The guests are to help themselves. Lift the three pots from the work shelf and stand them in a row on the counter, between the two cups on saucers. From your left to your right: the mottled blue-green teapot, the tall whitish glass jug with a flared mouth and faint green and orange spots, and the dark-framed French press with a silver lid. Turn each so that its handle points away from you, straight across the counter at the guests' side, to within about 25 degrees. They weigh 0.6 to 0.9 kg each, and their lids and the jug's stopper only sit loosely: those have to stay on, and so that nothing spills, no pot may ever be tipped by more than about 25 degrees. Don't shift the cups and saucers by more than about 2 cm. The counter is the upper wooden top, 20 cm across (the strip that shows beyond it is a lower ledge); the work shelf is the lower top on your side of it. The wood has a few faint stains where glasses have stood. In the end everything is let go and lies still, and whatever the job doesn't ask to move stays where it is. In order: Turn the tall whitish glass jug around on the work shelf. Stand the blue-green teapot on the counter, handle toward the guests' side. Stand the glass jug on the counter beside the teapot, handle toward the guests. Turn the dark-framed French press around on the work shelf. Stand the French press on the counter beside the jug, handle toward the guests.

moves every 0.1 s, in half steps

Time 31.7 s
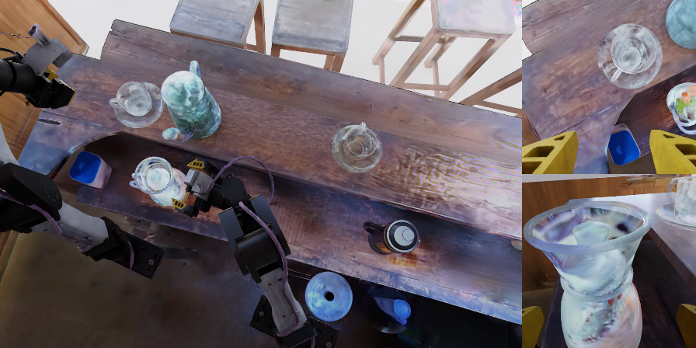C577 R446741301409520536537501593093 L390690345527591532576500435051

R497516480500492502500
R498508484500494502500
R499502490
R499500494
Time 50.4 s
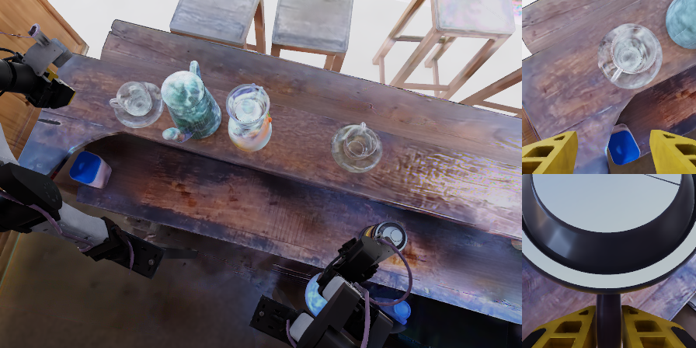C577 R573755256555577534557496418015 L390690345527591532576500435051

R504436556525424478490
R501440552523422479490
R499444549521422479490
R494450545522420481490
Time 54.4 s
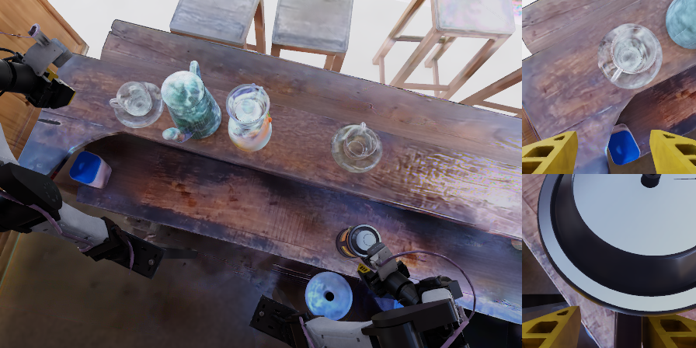C577 R571755250462577551581501559040 L390690345527591532576500435051

hold
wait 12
R503488495500500502500 L516500496502506502500
R503476492499498504500 L531500490502514502500
R509464489 L563502475505524503500
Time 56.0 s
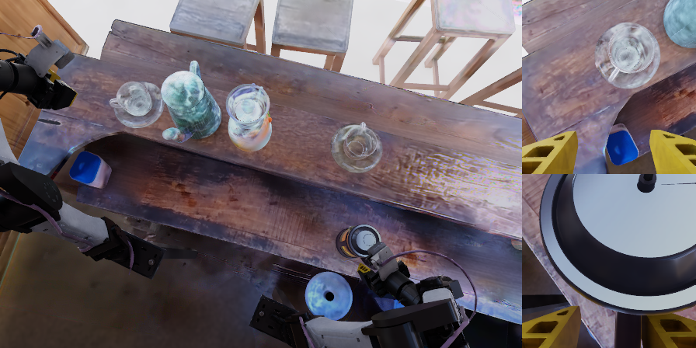C577 R571753250461576551581503558040 L391692344529591530575498433051

R516458488 L596498461509534505500
R518452485493510507500 L626494446513542504500
R524448483486522512500 L637492441515546504500
R527428478474544518500 L622496447515542504500
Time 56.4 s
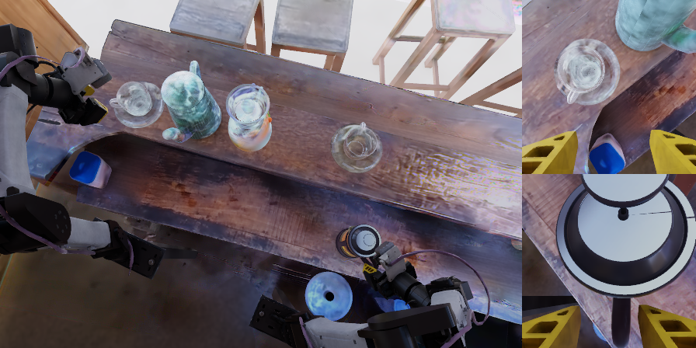C577 R573746250459576551583508555040 L412692335534591525558501419051

R533408475467558521500 L603500456512536502500
R538382471462574517500 L578502467512528500500
R542368466459586514500 L565504475512524500500
R535362463461594509500 L562504477512522498500
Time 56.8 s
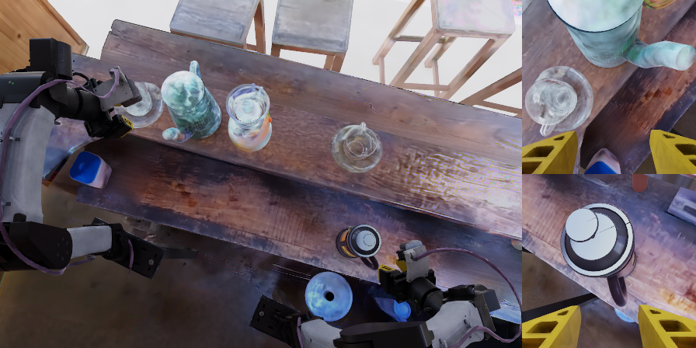C577 R579728247473582550596518522040 L426693329538590522543504410051

R531360461463598507500 L562502477512522498500
R527364460468600502500 L563502477512520498500
R527366458469602498500 L563502477512520496500
R524366456475604493500 L563504477512518496500
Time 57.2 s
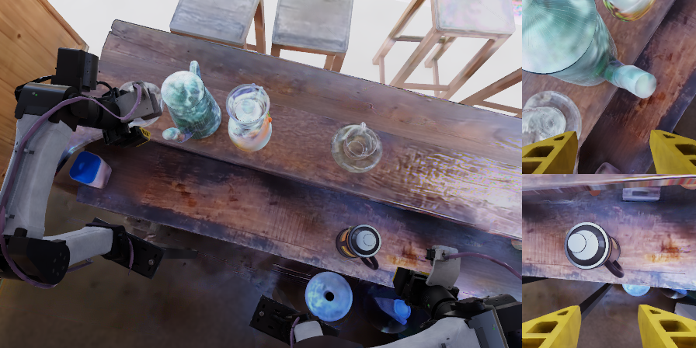C577 R581705243497589545595516474040 L436695324541589519530507405051

R526366456476606489500 L562504477511518494500
R527364460483604482500 L562504477511516494500
R527364462487600478500 L562504479511516494500
R528376468494586475500 L564506479511516492500
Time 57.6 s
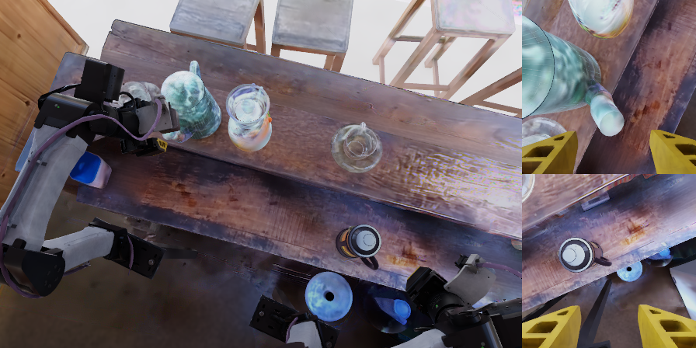C577 R582683238522592533575506434040 L446696319544588516518509402051

R530386472498576474500 L564508481511516492500
R532412480501554476500 L562510481509516491500
R531428488503538477500 L564508481511516490500
R531454492502524482500 L574506484512516486508
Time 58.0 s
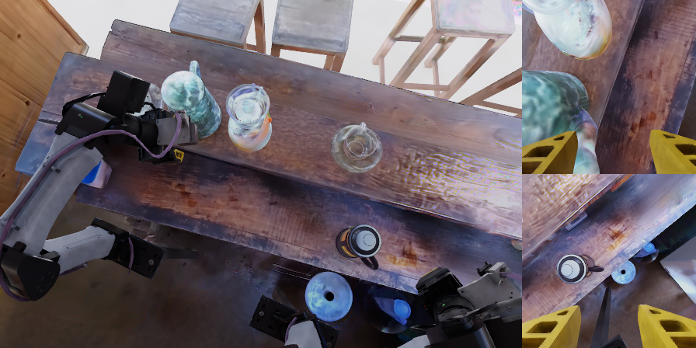C577 R582671237534590526558502419040 L454699315547587513509510401051

R531468494502516484500 L586506482514516482508
R532476496502512484500 L611512473513522474510
R532478498502508484500 L632520464510526468506
R534478497502506482500 L651532451505530465510
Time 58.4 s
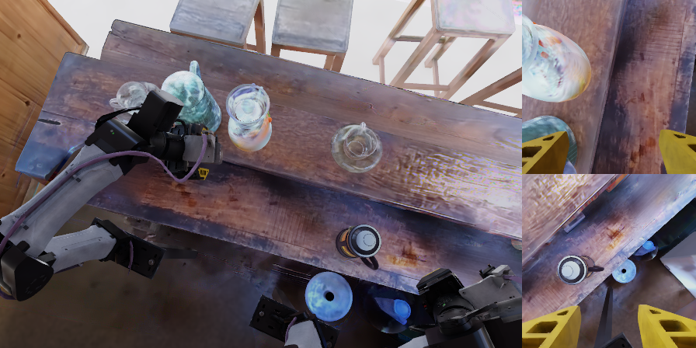C577 R582670236535590525554502416040 L469704308555583508495513401064

R534478499500504482500 L661540450501530462507
R532478500502504482500 L660550448497528460511
R529480502502504484500 L660548448494526456507
R520486501503502490500 L658546448492524455511
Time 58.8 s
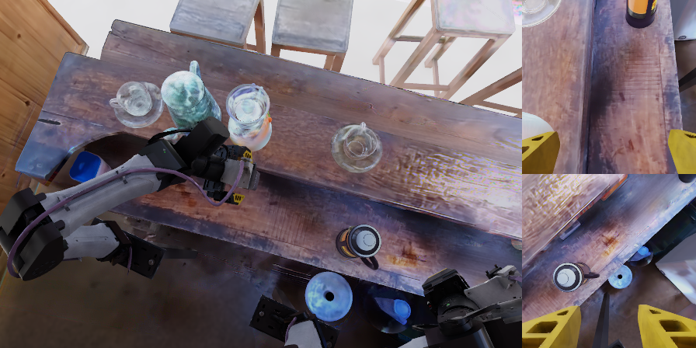C577 R584668236540588524553499415040 L494717295566575491476510403079

R512490502501500494500 L660544448491524451508
R506494501 L656546446489522451512
L654546443485522450508
L650546443483520450506
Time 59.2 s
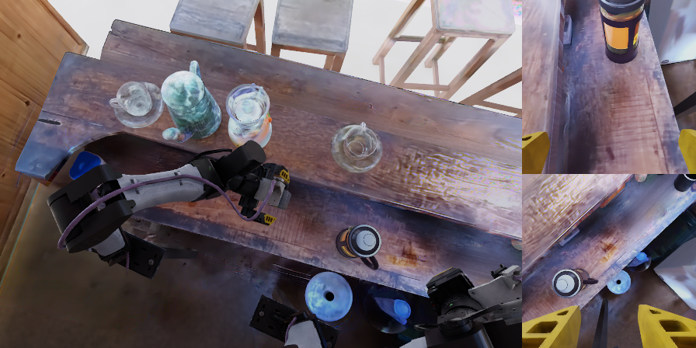C577 R586667236543587525553498415040 L515732285573564476465504406092

R498504500 L648546443481520450500
R498504500 L652542449479518450500
R498504500 L657536452479516450500
R498504500 L644532460482514456500
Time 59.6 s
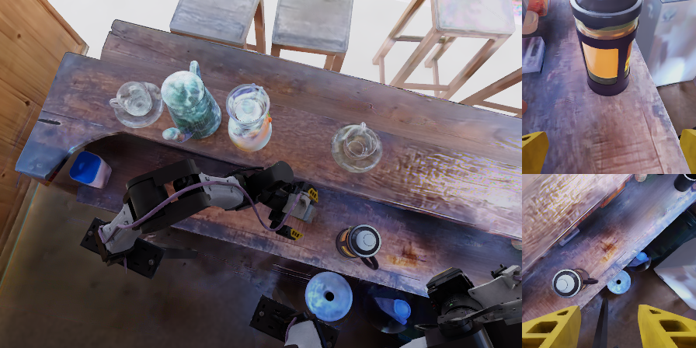C577 R586667236543587525553498415040 L532747277577552463458498409094

R498504500 L628530464485512466500
L601512472490508471500
L580498477493506477500
L546486484496504482500
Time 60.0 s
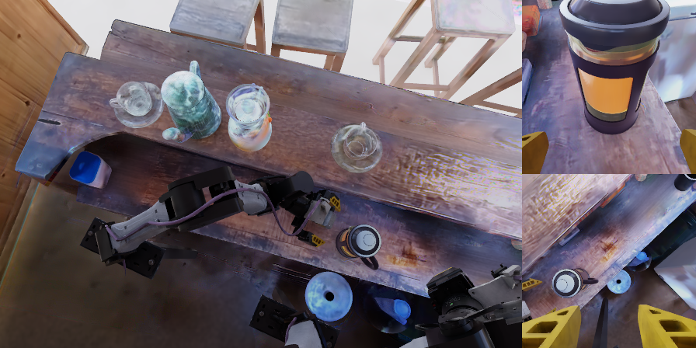C577 R586667236543587525553498415040 L550755272580540456453497412094

L527484490498502486500
L513486494499502490500
L512490496501502490500
L510490497501502492500
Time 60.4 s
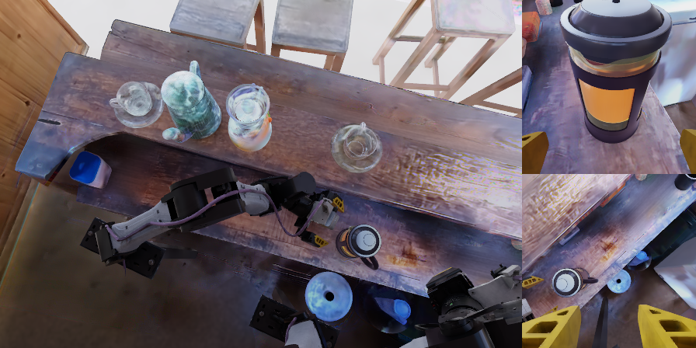C577 R586667236542587525553498415040 L551755272581538456453497412094

L510490497501502492500
L508492497501500492500
L506496497
L504498497
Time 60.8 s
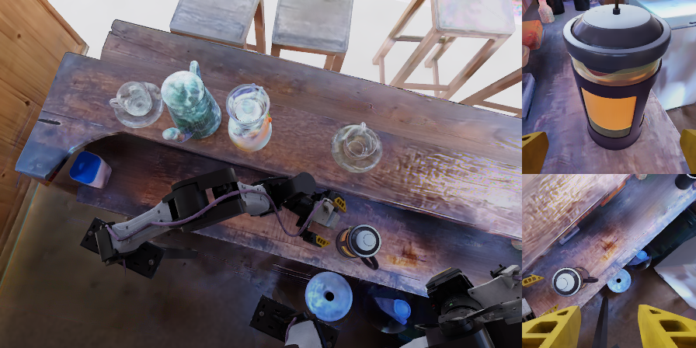C577 R586667236542587525553498415040 L552753272582536455453499412094

hold
hold
hold
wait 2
L511504494499498504500
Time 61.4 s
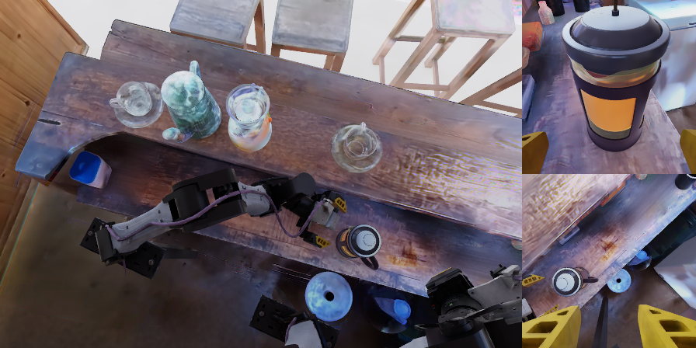C577 R586667236542587525553498415040 L552753271582535455453499412094

L525506489499496506500
L537504477499496506500
L542508470499496506500
L539512473499496508500
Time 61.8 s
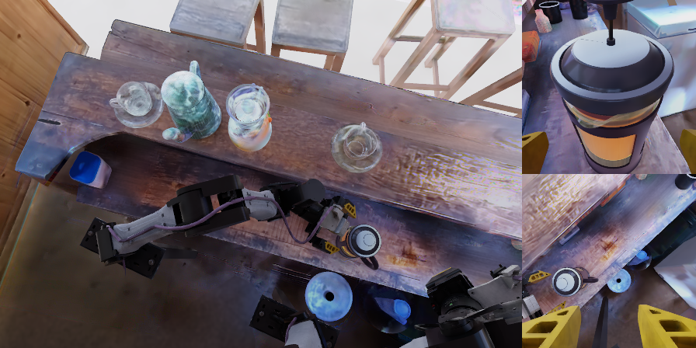C577 R586667236542587525553498415040 L559751266582533454451500413094

L536516481499494508500
L529516490499494508500
L525518494499494508500
L524518495501494508500
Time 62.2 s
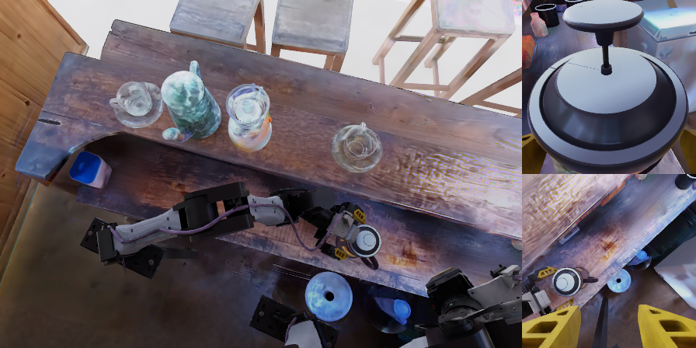C577 R586667236542587525553498415040 L564751263582533454451500413094

L524516495501494508500
L523514493501496508500
L521512493501496506500
L512512498501496506500
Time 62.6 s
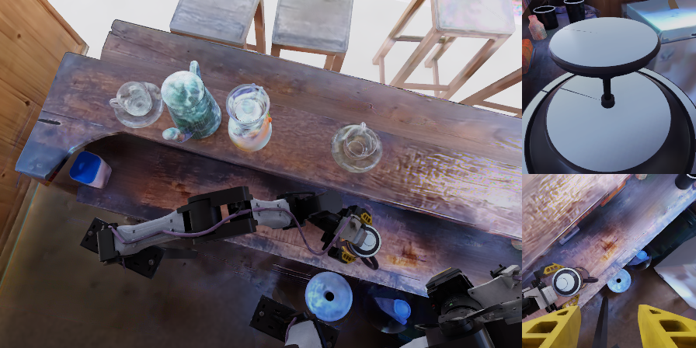C577 R586667236542587525553498415040 L568751261582533454451500413094

L503516504501496506500
L499516508501494508500
L499516508501494506500
L499514508501494506500
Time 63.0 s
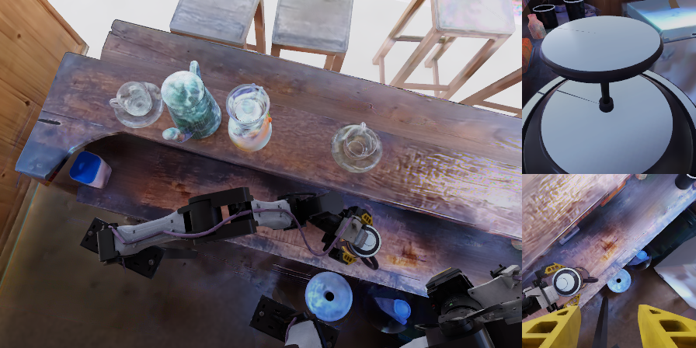C577 R586667236542587525553498415040 L569751261582534454451500413094

L499514508501496506500
L499512506501496506500
L499510504
L501504504
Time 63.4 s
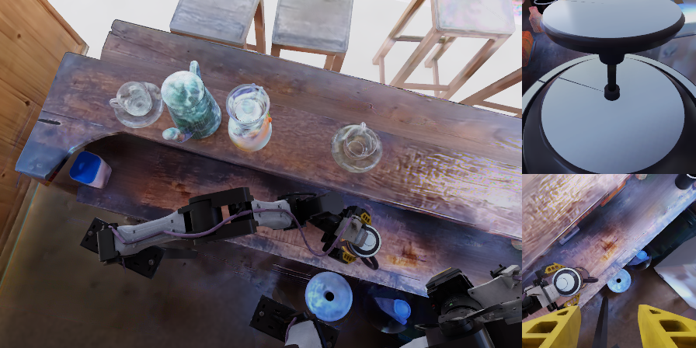C577 R586667236542587525553498415040 L569753261582536456453499412094

hold
hold
hold
hold
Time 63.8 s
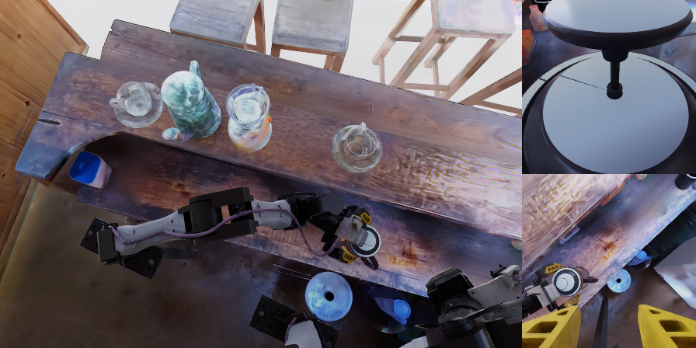C577 R586667236542587525553498415040 L569753261582536456453499412094

L500498500500502498460
L500498500500502498460
L500498500500502498460
L500498500500502498460
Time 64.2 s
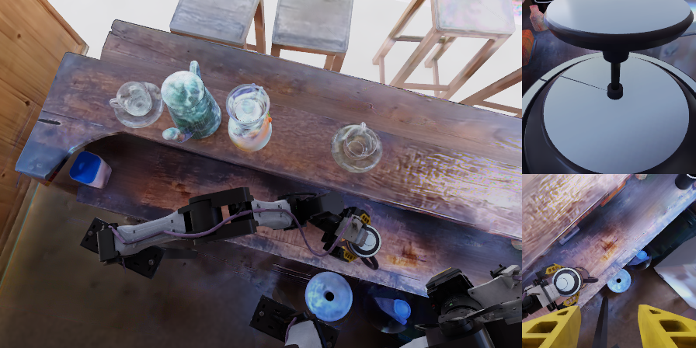C577 R586667236542587525553498415040 L569753262582536456453499412086

L500498500500502498460
L510464499502504486490
L520430497502506473490
L530392496505508461490
L538352495507510447490
L542334494507510445490
L544314494508510440490
L545284502508502438490
L546252514505494437490
L539222531505478435490
L533192546503464433490
